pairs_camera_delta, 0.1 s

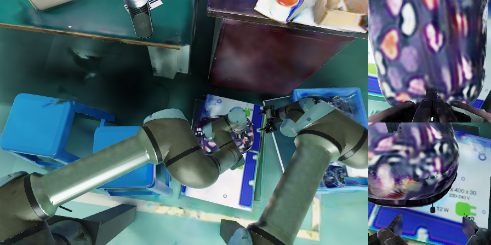R 431 -2 1336, -41 23 88, -2 -97 24, 87. L 298 43 1268, 25 23 94, -3 -97 24, 1. Camera 1530, 1 -24 -97

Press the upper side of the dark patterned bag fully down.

R: position x=+0 y=+0 z=+0 rotation rx=+0.0 ry=+0.1 rz=-0.1 grip=+1 | L: position x=-1 y=+10 z=+15 rotation rx=+0.0 ry=+0.1 rz=+0.3 grip=-1
